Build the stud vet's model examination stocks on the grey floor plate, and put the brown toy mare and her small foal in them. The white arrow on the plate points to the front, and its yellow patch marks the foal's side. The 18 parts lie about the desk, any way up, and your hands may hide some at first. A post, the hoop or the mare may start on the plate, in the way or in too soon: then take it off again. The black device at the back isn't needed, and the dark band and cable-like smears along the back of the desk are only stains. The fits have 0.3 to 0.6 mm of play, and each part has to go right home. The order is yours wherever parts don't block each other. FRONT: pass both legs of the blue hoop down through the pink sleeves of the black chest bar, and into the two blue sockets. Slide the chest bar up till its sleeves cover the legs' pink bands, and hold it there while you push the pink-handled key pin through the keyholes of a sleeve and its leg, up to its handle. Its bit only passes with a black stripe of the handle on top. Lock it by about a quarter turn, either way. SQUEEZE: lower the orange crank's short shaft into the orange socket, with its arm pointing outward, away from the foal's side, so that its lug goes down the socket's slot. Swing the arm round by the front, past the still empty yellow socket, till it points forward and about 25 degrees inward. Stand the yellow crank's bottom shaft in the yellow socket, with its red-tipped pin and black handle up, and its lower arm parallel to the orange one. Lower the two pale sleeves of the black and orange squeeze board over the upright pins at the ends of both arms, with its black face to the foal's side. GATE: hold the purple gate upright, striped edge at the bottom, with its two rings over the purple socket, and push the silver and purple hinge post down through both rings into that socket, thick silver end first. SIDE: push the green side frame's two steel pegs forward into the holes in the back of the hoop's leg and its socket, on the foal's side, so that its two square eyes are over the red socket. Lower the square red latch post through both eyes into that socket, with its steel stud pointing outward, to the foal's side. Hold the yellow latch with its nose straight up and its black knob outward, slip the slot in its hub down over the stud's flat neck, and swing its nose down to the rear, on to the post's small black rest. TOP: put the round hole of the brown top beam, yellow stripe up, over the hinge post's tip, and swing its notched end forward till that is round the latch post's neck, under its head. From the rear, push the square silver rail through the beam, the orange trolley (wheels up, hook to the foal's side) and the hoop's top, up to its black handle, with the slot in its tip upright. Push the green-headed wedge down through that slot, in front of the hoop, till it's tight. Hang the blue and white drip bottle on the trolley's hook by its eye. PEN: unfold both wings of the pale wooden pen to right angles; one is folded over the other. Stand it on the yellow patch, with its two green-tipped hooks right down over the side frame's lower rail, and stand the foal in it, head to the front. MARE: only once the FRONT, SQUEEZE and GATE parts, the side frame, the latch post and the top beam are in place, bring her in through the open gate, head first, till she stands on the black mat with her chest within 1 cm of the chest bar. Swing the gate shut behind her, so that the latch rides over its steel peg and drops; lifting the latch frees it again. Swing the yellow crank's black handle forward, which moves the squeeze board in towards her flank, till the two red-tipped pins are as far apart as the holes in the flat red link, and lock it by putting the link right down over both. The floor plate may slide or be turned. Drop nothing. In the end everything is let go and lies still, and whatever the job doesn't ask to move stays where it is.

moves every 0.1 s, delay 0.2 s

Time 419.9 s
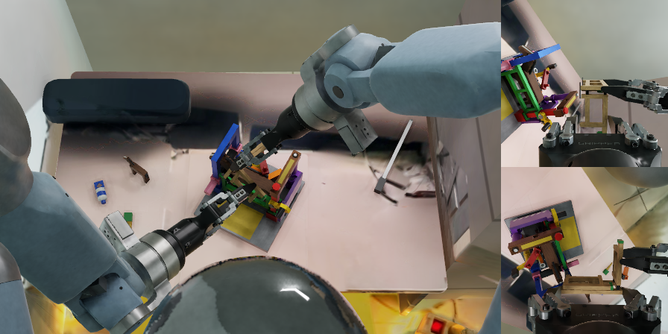C564 R498743371448586501439464429086e582612327 L501743356564539567542410512047e427629324

L504496499
L504496499
L493491489
L483486480
L480489480
R501500499498505499490 L481488479
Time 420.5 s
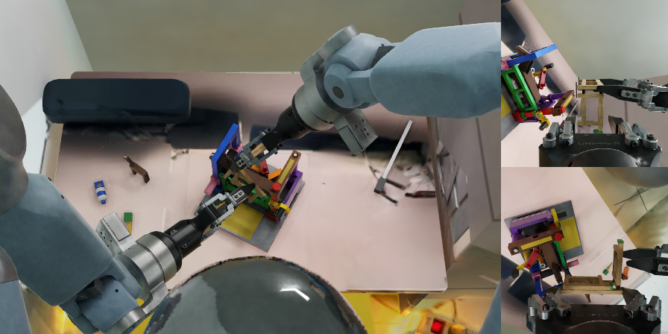C564 R498743371448586501439464429086e582612327 L497740352564538566541410511047e425627322

R503501498495511499490 L479486477
R503501498495510499490 L481489479e496489494
R505501498495512499490 L491495489e502494498
R506500498494515498490 L498499496
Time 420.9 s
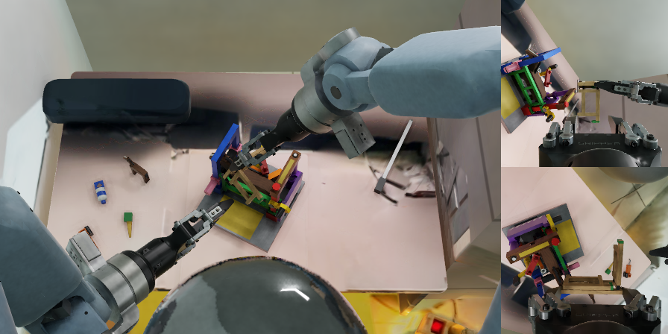C564 R499744370450586501432461438086e582612327 L490735345564537567541410511047e421624320

R506500496492516498490 L501499499
R505500496492516498490 L502498499
R505501496493516498490 L502498499
R504500495493516498490 L502499498
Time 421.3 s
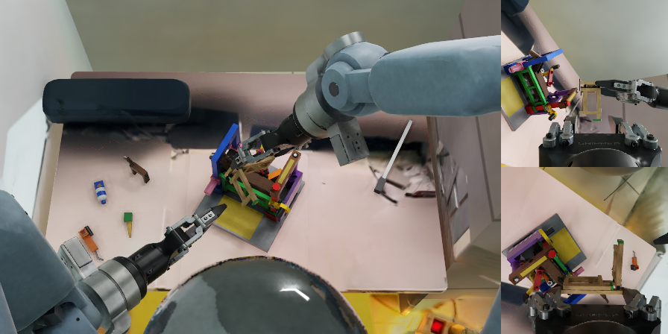C564 R501744369453588504418458461086e582611326 L489735344564538567542410511047e422623320

R504500495493516498490 L502499498
R504500495493515498490 L502499498
R503500494493515498490 L502499498
R503499495493516498490 L502499498
